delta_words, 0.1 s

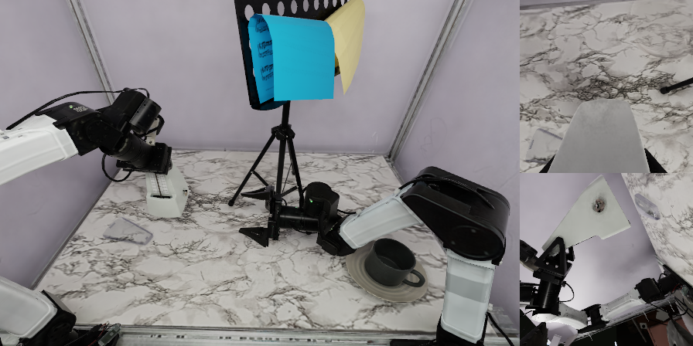R -28 471 415, -99 3 14, -5 88 -47, 93. L -252 389 501, 3 77 63, 100 3 -8, 58. Camera 633, 1 64 77, 100 -2 0

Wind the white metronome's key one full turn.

R right 1 up 8 near 1 tipaway 1 open 1 L left 14 away 42 cw 2 tipright 2 close 40
